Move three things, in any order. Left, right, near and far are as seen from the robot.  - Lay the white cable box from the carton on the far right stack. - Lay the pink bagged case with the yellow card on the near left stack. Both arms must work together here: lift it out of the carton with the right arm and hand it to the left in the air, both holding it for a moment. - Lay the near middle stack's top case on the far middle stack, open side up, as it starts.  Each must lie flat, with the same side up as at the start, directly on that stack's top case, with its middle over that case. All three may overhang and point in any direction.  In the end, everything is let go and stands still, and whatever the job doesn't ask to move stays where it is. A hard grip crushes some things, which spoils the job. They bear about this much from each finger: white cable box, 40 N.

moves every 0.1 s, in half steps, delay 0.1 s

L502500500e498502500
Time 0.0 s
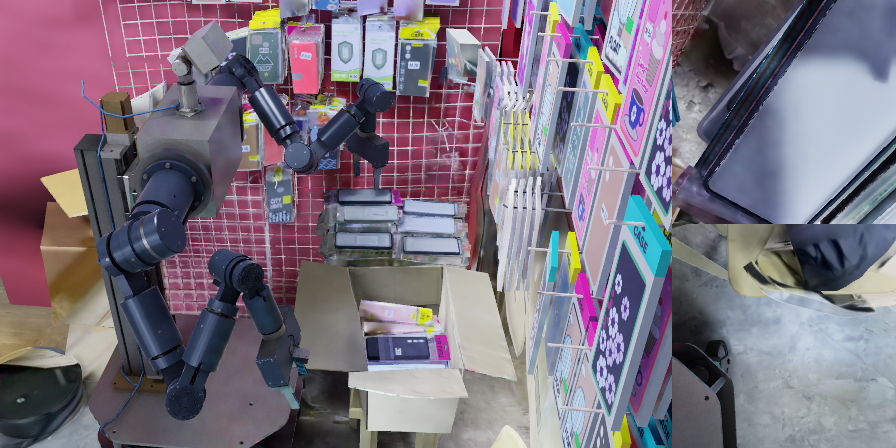C534 R479792520529596496486501401092e423771496 L524789733502600501557500418092e478751698

L510496503506504495500e496510504
L517494504511508489500e488520505
L520494500513512487500e482526506
L523492492515518484500e481532508
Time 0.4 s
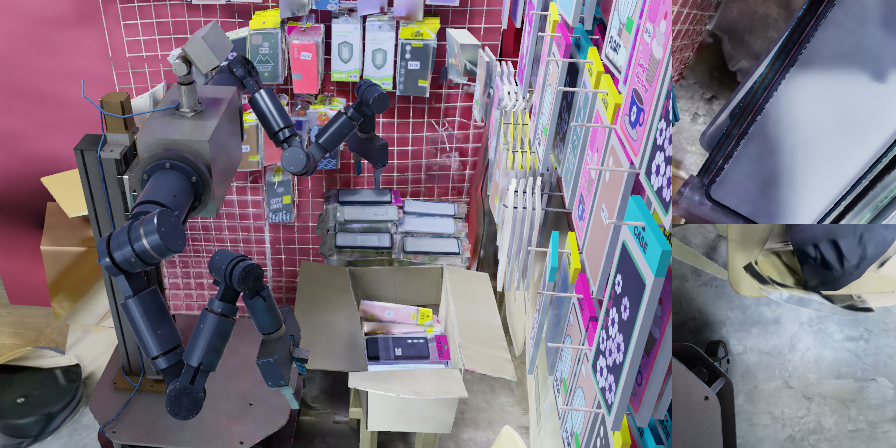C534 R479792520529596496486501401092e423771496 L526789733506600506554501416092e476754698

L524490481514522482500e475536509
L521492468512524483500e471538509
L518492456512528481500e467540507
L512494442510532481500e462540506
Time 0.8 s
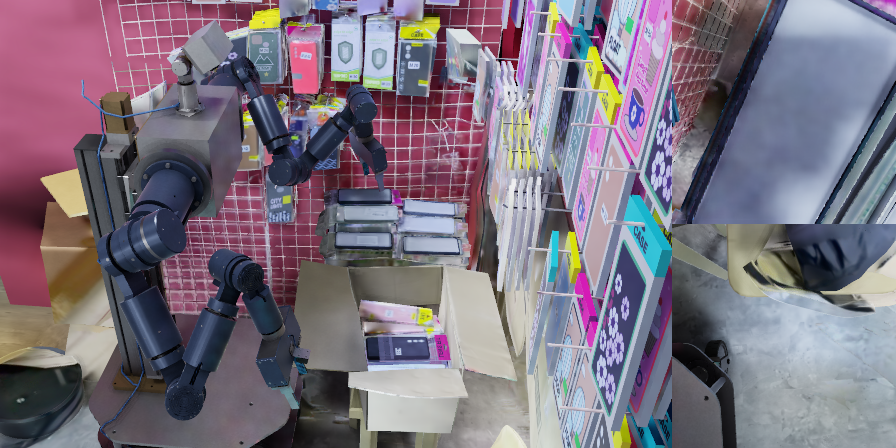C534 R479792520529596496486501401092e423771496 L530786727521597513539504408092e470761700

L505498431504532481500e460536506
L498500424502532484500e460534504
L490500423501532486500e464528504
L485500427497528488500e466524501
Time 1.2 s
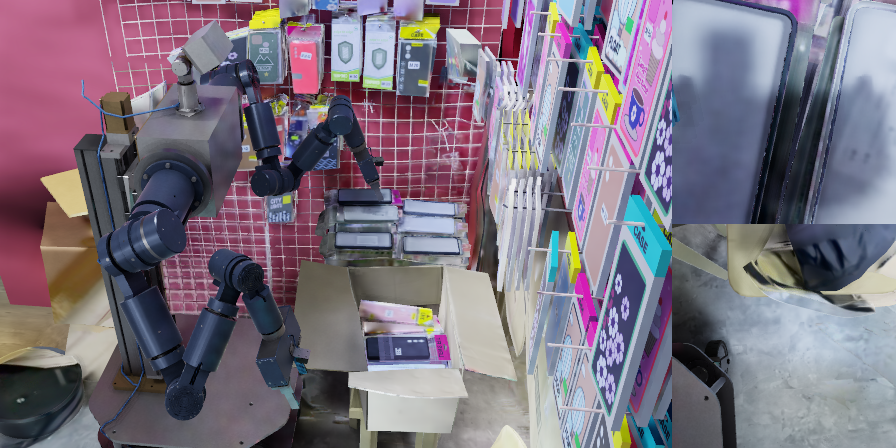C534 R479792520529596496486501401092e423771496 L531785712537592509517503401092e462768700

L484500437497524492500e472518501
L485500453497518494500e480514502
L491500471500510496500e486508501
L499500488e496504500
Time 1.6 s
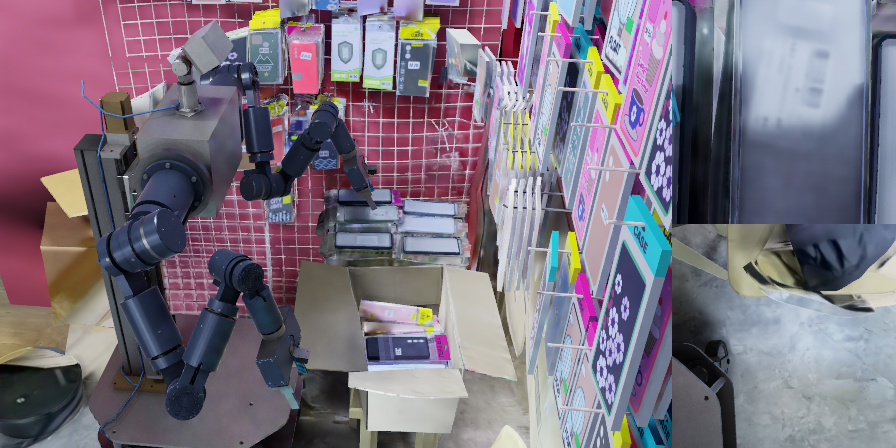C534 R479792520529596496486501401092e423771496 L527785700543590501502500400092e456772700

L502500498
hold
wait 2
L504508500501502506500e513498507
L502526500500502520500e534490517
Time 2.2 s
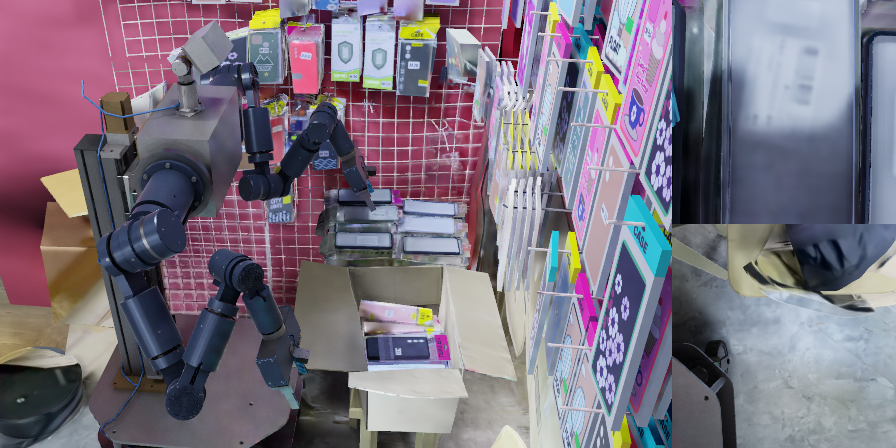C534 R479792520529596496486501401092e423771496 L527786699542591500501500400092e457772701

L500534504499500530500e548482521
L499524506501500526500e542484518
L500508502501500510500e519492508
hold
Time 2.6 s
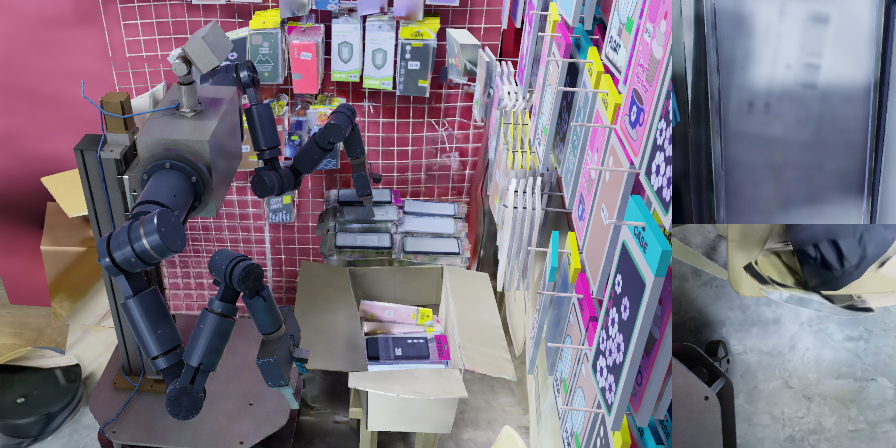C534 R479792520529596496486501401092e423771496 L527792699526597500500500400092e464770704

hold
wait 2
L500512502
L500524502
L500520502500502502500
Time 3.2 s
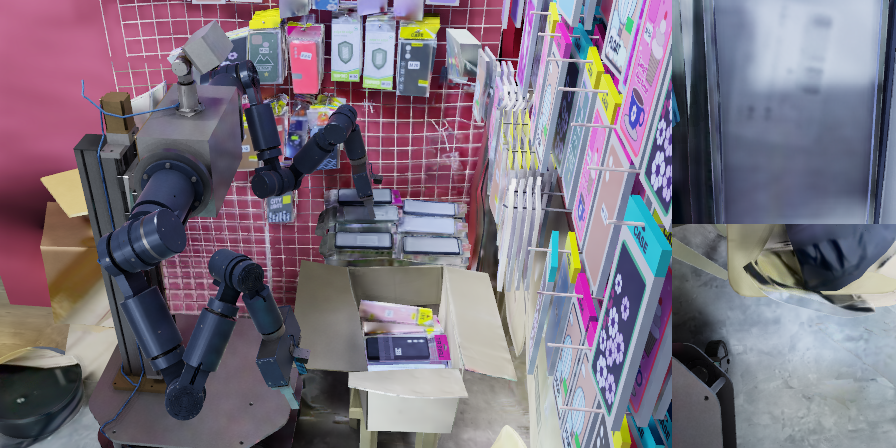C534 R479792520529596496486501401092e423771496 L527793699526597500500500400092e463770705

L500516500
L500518500e496512522
L500516500e499512526
L500510502
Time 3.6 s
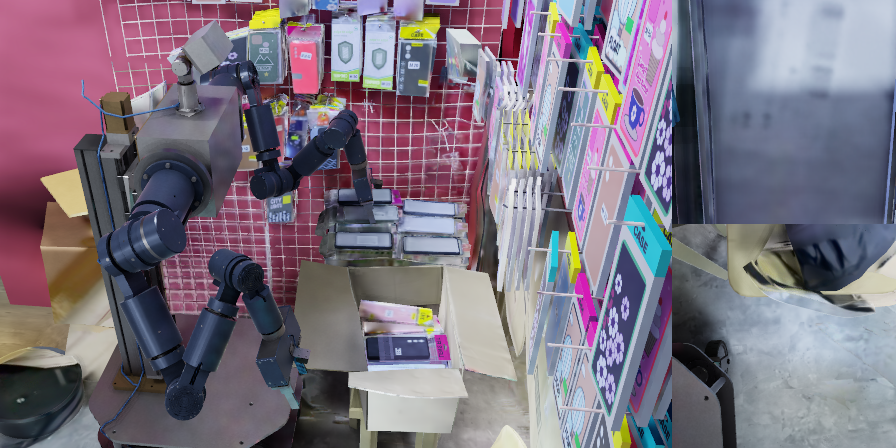C534 R479792520529596496486501401092e423771496 L527797700525597500500500400092e462772707

L500504500500500500466
L500502500500500500466
L500502500500500500483
L500500500500500500483
